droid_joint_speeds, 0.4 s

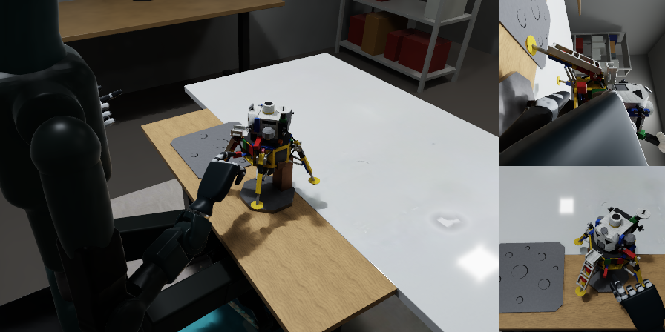R joints 0 -11 28 -11 -105 11 -30, 373 -46 157, 77 64 -5, 5 1 100, 29, tips -29 57 214, -22 101 208, -28 67 143, -46 80 131, -69 90 130. L joints 44 7 21 -35 -52 -4 -20, 183 285 260, 67 -36 65, 73 47 -49, 69, tips 2 46 219, -3 132 213, 16 74 153, 34 84 140, 58 94 142. Camera -34 -789 747, 42 69 -58, 85 -52 -1

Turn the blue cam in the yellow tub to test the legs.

[-0.04, 0.05, -0.01, 0.06, -0.01, 0.00, 0.00, 0.63, 0.000, 0.000, 0.000, 0.000, 0.000, 0.000, 0.000, 0.000, 0.000, 0.000, 0.000, 0.000, 0.000, 0.000, 0.000, 0.00, 0.00, 0.00, 0.00, 0.00, 0.00, 0.00, 0.24, 0.000, 0.000, 0.000, 0.000, 0.000, 0.000, 0.000, 0.000, 0.000, 0.000, 0.000, 0.000, 0.000, 0.000, 0.000]
